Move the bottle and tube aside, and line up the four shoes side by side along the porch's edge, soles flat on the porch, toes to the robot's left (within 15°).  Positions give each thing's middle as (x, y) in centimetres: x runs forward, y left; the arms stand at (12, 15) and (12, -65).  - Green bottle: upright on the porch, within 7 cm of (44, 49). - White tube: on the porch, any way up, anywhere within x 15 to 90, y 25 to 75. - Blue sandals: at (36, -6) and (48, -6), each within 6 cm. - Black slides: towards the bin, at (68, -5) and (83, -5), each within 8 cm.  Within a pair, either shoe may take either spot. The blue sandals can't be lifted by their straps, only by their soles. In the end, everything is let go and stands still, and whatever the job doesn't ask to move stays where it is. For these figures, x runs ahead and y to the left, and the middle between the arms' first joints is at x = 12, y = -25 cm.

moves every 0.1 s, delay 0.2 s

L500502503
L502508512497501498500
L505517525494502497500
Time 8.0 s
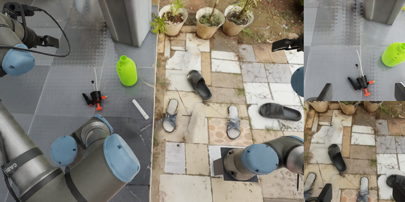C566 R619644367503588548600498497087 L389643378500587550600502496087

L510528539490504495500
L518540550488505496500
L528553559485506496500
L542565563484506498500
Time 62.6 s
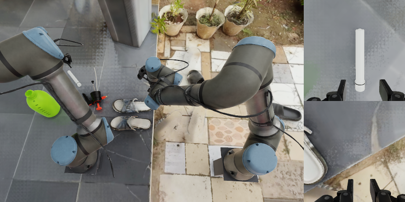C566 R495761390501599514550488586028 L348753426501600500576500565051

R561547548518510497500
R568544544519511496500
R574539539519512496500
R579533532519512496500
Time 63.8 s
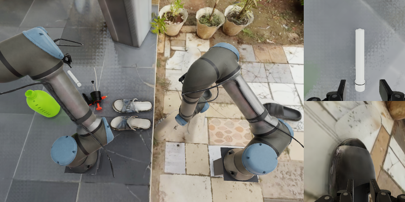C566 R570795425532567568570436530028 L348753426501600500576500565051

R523500496504503498500
R510501498
R503501499
hold
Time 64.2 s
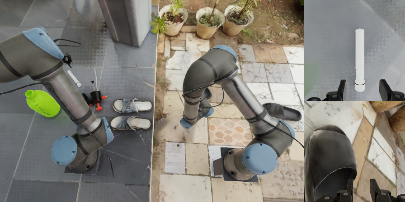C566 R583795423538560570570432520028 L348753426501600500576500565051

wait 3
R501505502
R502510504500501500500
R503513505
R504513505
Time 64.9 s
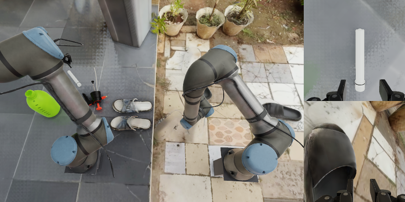C566 R583796423538560570570431520028 L348753426501600500576500565051

R504512506
R504512507
R504512507501501501500
R504512507
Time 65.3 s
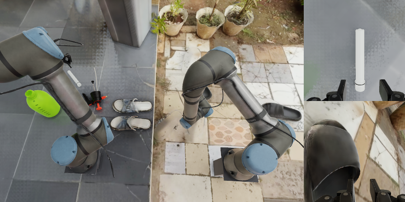C566 R584801425539560570570431520028 L348753426501600500576500565051

R504511509
R505509509
R506509510
R506509510
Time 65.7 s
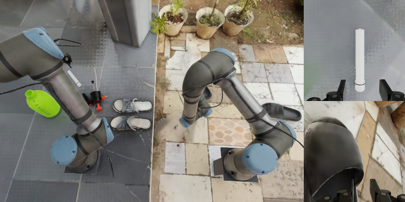C566 R586804427539560570571432518028 L348753426501600500576500565051

R505508510
R505507509
R504506507
R504506507
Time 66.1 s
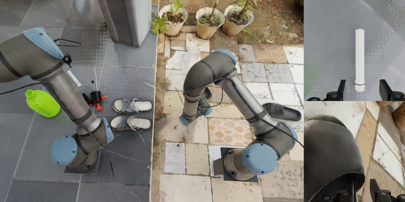C566 R588808431539560570571432518028 L348753426501600500576500565051

R502504505
R502503505
R501502503
R502502503
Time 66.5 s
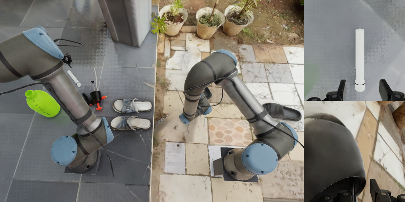C566 R589809433539560570571432518028 L348753426501600500576500565051

R501501501500500500472
R500500501500500500472
R500500500500500500473
R500500500500500500487
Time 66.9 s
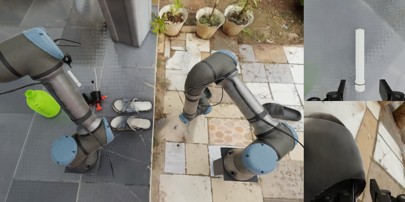C566 R590810434539560570571432518020 L348753426501600500576500565051

R500500500500500500491
R500500500500500500492
R500500500500500500492
hold
R500493500
R500486500
R499471501
R499461501
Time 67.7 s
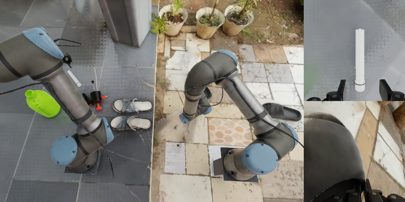C566 R590809434539560570571432518008 L348753426501600500576500565051

R499447501
R500440500
R499435501
R499435500
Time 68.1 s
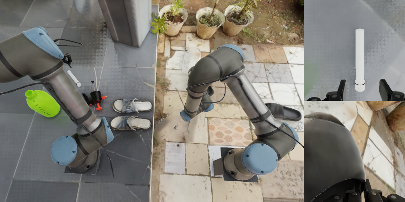C566 R590795434539560570571432519008 L348753426501600500576500565051

R491437501500492500492
R483439500500483500492
R475451500500477500492
R474461500500477500492
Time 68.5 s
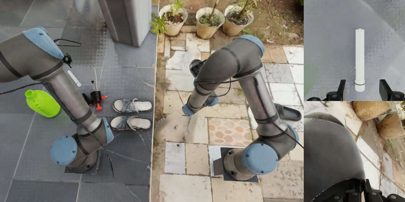C566 R588772434536560572569432522008 L348753426501600500576500565051

R483480500500486500492
R494490501500494500492
hold
hold
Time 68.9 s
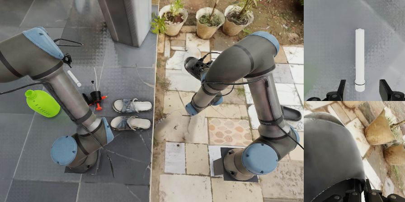C566 R580760433518560578562432539008 L348753426501600500576500565051

hold
hold
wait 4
R483502505500497500492
R439506516500488500492
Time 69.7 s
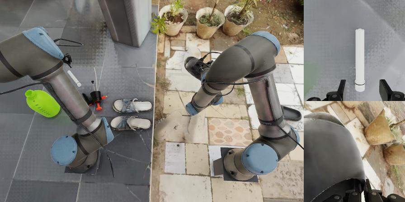C566 R580759434518560578562432538008 L348753426501600500576500565051

R377511526499475500492
R401510519498480500492
R372509513498474500492
R338508502499468500492
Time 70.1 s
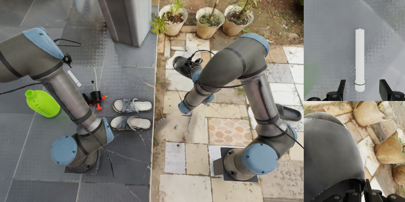C566 R555761440503560580555432549008 L348753426501600500576500565051

R354505501500471500492
R357503485500472500492
R355500471501471500492
R371498473501475500492
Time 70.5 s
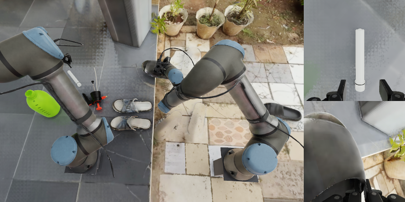C566 R505763441477561576535433565008 L348753426501600500576500565051

R406500471501481499492
R440500478500487499492
R448498482501489501492
R489503494
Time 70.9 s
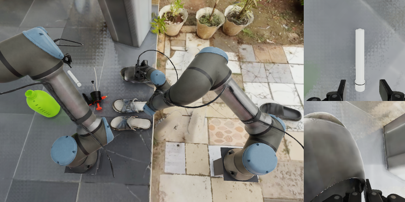C566 R464762432456560567515432572008 L348753426501600500576500565051

R500503499
R500503499
R500502499
R500502499
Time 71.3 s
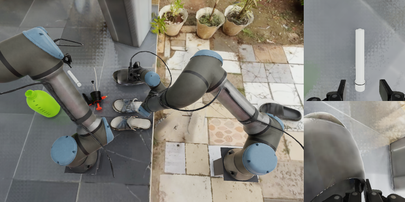C566 R456761429452560564511431572008 L348753426501600500576500565051

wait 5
R500504500
R500507500
R500509500
R500507500500500499492
R500508500
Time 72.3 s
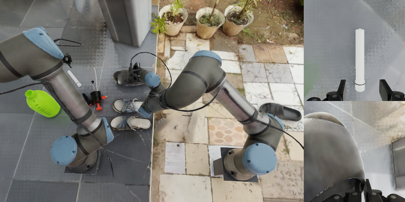C566 R456763428452560564511432572008 L348753426501600500576500565051

R500509500
R499510500
R499508500
R499506501
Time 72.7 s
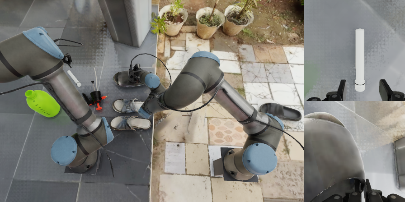C566 R456767428453560564510432572008 L348753426501600500576500565051

R500505501
R499503501
R500502501
R499500501500500500520
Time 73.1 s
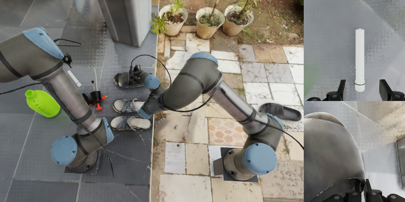C566 R456769428452560564510432572008 L348753426501600500576500565051

R500500500500500500520
R500499500500500500520
R500499500500500500511
R503496496
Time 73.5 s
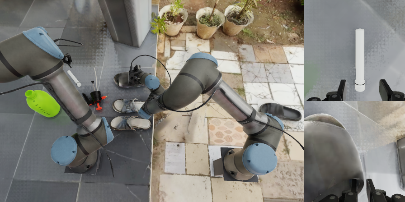C566 R456770428452560564510432572022 L348753426501600500576500565051

R506492492
R512483483
R516476478
R522468470
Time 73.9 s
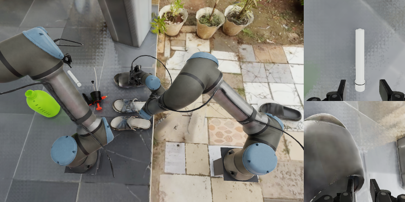C566 R458768426453561564510432572028 L348753426501600500576500565051

R525465466
R525466470
R522470478
R512483489
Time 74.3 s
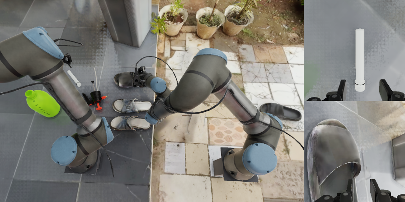C566 R466758416453561564510432572028 L348753426501600500576500565051

R505492495
hold
hold
hold
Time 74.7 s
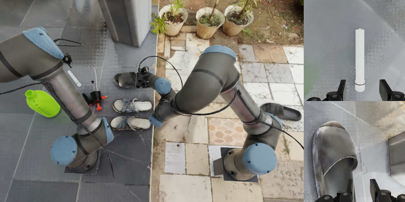C566 R470752412453560564510432572028 L348753426501600500576500565051

R503500503
R512503510499501499500
R525507521499501498500
R541512532499502495500
R556516541499502494500
R571520547497503493500
R586524551496503493500
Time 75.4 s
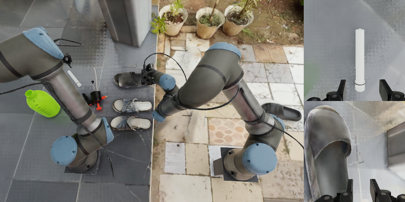C566 R480755420456563564509432573028 L348753426501600500576500565051

R600526552496503492500
R613528550496504492500
R625529545495504492500
R636530538494504493500
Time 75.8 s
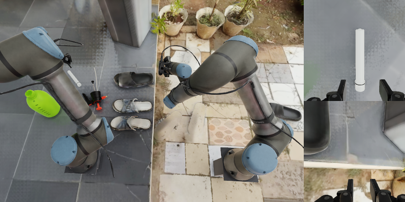C566 R513763438465569563506434575028 L348753426501600500576500565051

R646530528493504494500
R652530517493505496500
R598519507496503498500
R599519498496503499500
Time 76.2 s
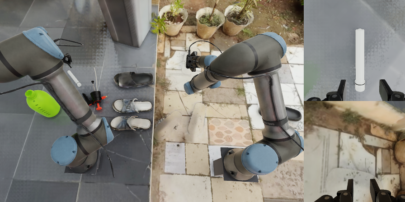C566 R555772451473575560505439579028 L348753426501600500576500565051

R614520489496503499500
R603518489496503499500
R598516481497503500500
R609518470497504501500
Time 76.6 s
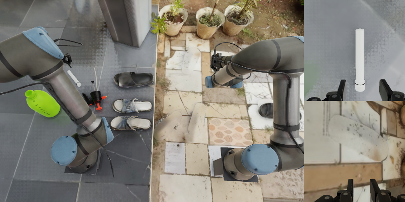C566 R598780452478580556507444582028 L348753426501600500576500565051

R598516473497504501500
R591514466498503502500
R598514455499503503500
R632518432500506504500
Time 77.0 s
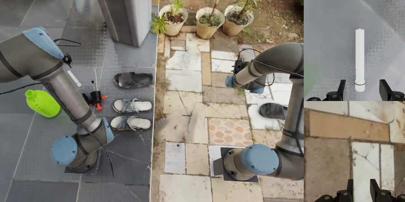C566 R638786442480582554512447584028 L348753426501600500576500565051

R619516426501506504500
R607513421502506504500
R596511419503506503500
R583509419504506503500
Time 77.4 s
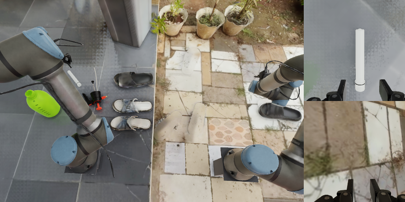C566 R680791419480581556520448583028 L348753426501600500576500565051

R571508422505506502500
R560506427505505502500
R549505434505505502500
R540503443504504501500
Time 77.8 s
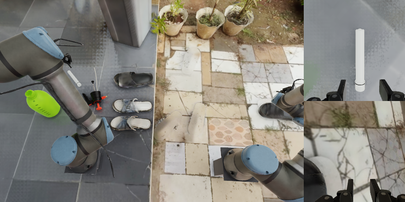C566 R710794391482577561528444578028 L348753426501600500576500565051

R530502453504504501500
R521501466503503500500
R512501479
R504501491
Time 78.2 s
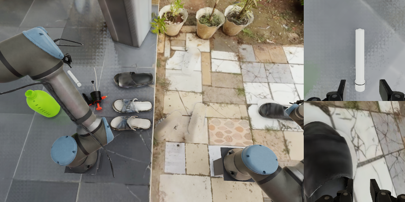C566 R724795371484573566532441574028 L348753426501600500576500565051

R500501498
R500501500
hold
hold
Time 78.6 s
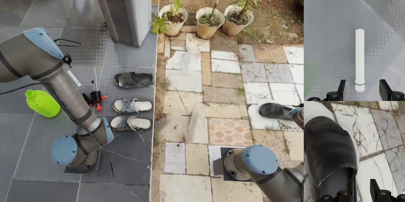C566 R727795367485573567533440573028 L348753426501600500576500565051

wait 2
R500505502
R500510503
R500513505
R499513506
R499513507
R499513507500501500500
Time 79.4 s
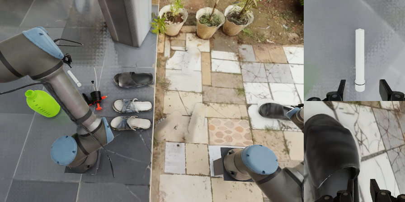C566 R726799368485572567533440573028 L348753426501600500576500565051

R500513508
R499513508
R499512509
R498511509
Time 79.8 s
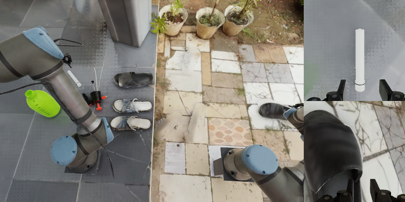C566 R726803371485572567534440572028 L348753426501600500576500565051

R498510510
R498511510
R498510509
R499509508
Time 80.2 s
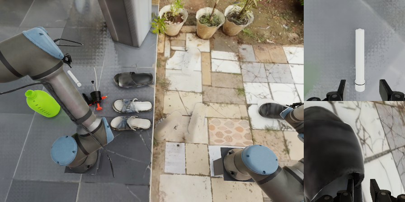C566 R725808374485572567534440572028 L348753426501600500576500565051

R499507507
R499506507
R499505506
R499505505
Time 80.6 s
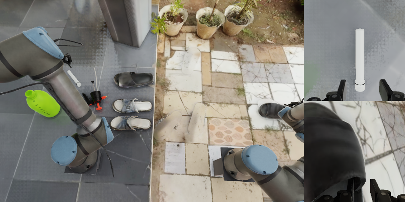C566 R725811377485572567534440572028 L348753426501600500576500565051

R499503503
R499502502
R500501501500500500472
R500501501500500500472
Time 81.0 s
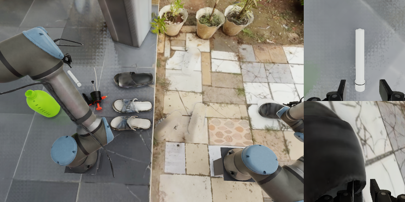C566 R725812378485572567534440572028 L348753426501600500576500565051

R500500500500500500472
R499500500500500501487
R499500500500500501491
R500500500500500500491
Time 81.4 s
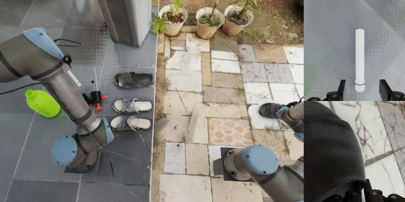C566 R725812378485572568534440572009 L348753426501600500576500565051

R501499500500500500491
hold
R500492500
R500485500
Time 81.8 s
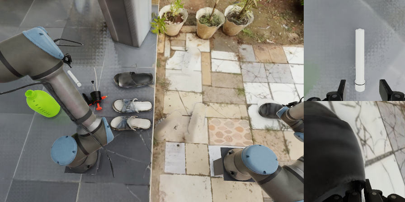C566 R724812378485572567534440572008 L348753426501600500576500565051

R501469500
R501459501
R500444501
R499438501
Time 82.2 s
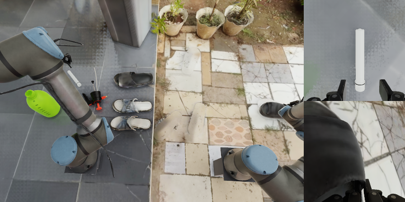C566 R724806378484572567534440572008 L348753426501600500576500565051

R486437505
R475441510
R463446514
R462447514
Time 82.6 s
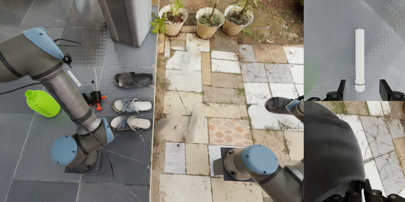C566 R722785379484572567534440572008 L348753426501600500576500565051

R459449514
R459449514
R465456513
R471463511
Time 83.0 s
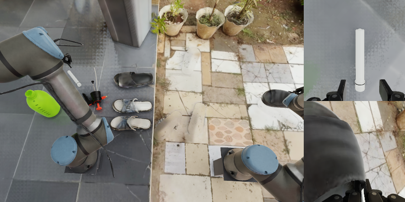C566 R707766384484572567534440572008 L348753426501600500576500565051

R485479507
R493490503
hold
hold
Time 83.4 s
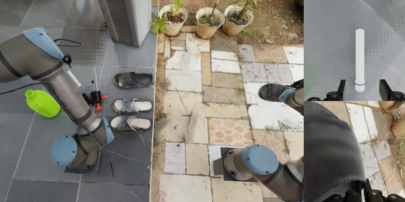C566 R698755387484572567534440572008 L348753426501600500576500565051

R499499504
R495501515499500500492
R488504532498499500492
R479508550496499500492
R469511565495498500492
R457512578494498500492
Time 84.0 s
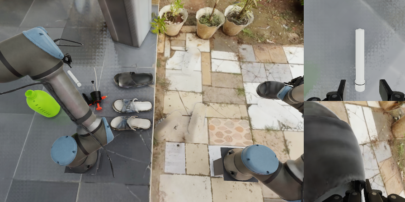C566 R695756394484573566534441574008 L348753426501600500576500565051

R443512589494497499492
R427512597494498499492
R410512602494498498492
R392511602495498498492
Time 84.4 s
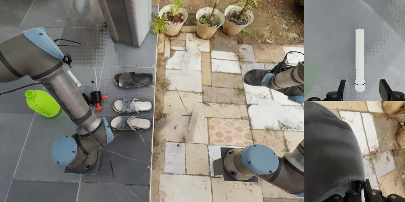C566 R678760422483578560531447579008 L348753426501600500576500565051

R373508599496498497492
R413505561
R403503556499499498492
R381503556
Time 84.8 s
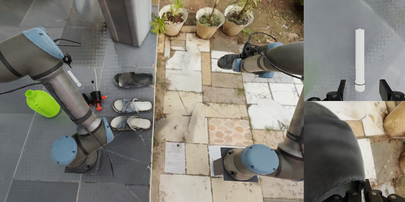C566 R639763458484582555528451582008 L348753426501600500576500565051

R391502550
R387501538501499499492
R367499532502499498492
R380498528503499499492
